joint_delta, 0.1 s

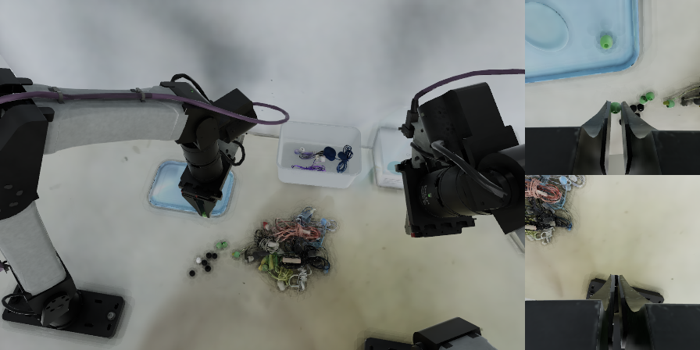R joints 27 57 65 -74 5 11, 162 -235 201, 39 11 -91, 26 -97 0, 4. L joints -41 104 70 -54 0 -31, 214 102 51, 2 -2 -100, -17 -98 2, 10. Camera -107 -58 715, 53 8 -85, 16 -99 0

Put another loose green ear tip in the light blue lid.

R500500500500500500496 L547550543484499569490
